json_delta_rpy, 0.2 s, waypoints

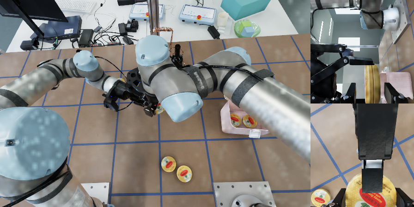R 420 1 237, 0 0 -100, 88 -47 0, 72. L 433 27 240, -46 -89 0, 0 0 -100, 45. Camera 183 -16 789, 41 4 -91, -2 -100 -5

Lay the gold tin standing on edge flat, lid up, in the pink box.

{"right": {"position": {"x": -0.2, "y": 0.1, "z": -0.1}, "grip": 0.36}, "left": {"position": {"x": 9.0, "y": 14.5, "z": -1.0}, "grip": 0.96}}
